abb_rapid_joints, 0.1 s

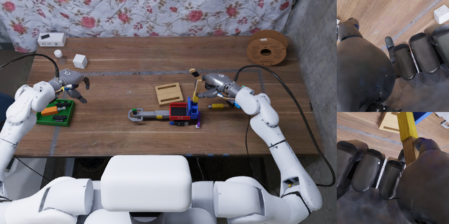R joints -58 -55 -2 -119 -9 0 35, 524 -155 220, 1 53 -85, -100 -3 -3, 17, tips -51 -150 233, -49 -177 233, -23 -145 131, -4 -146 130, 13 -153 123. L joints 72 69 -20 -120 20 -3 -40, 496 323 232, -1 -4 -100, 100 3 -2, 56, tips -67 140 220, -66 206 219, -29 158 121, -10 158 117, 5 162 110. Camera -166 -42 1252, 50 1 -87, 1 -100 0
T_ROB_R: MoveAbsJ [-58.4,-55.2,-2.0,-118.6,-8.7,0.2,34.7], vmax, fine, tool0;
T_ROB_R: g_MoveTo 17.4;
T_ROB_R: Set_thumb [-50.7,-149.8,232.7];
T_ROB_R: Set_index [-49.5,-177.2,233.2];
T_ROB_R: Set_middle [-23.5,-145.0,131.4];
T_ROB_R: Set_ring [-3.5,-146.0,130.1];
T_ROB_R: Set_little [12.9,-153.0,123.2];
T_ROB_L: MoveAbsJ [72.0,68.5,-20.0,-120.2,20.3,-3.0,-40.5], vmax, fine, tool0;
T_ROB_L: g_MoveTo 55.8;
T_ROB_L: Set_thumb [-66.6,140.3,219.7];
T_ROB_L: Set_index [-66.5,206.2,218.7];
T_ROB_L: Set_middle [-28.5,157.9,121.0];
T_ROB_L: Set_ring [-10.2,158.1,117.3];
T_ROB_L: Set_little [4.6,162.3,110.1];

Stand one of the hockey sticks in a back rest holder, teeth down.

T_ROB_R: g_MoveTo 0.0;
T_ROB_R: Set_index [-49.4,-177.0,233.1];
T_ROB_R: Set_little [12.9,-153.2,123.1];
T_ROB_L: MoveAbsJ [72.4,67.5,-20.0,-121.0,23.5,-3.7,-40.4], vmax, fine, tool0;
T_ROB_L: g_MoveTo 58.7;
T_ROB_L: Set_thumb [-66.2,141.1,219.6];
T_ROB_L: Set_ring [-10.3,158.2,117.2];
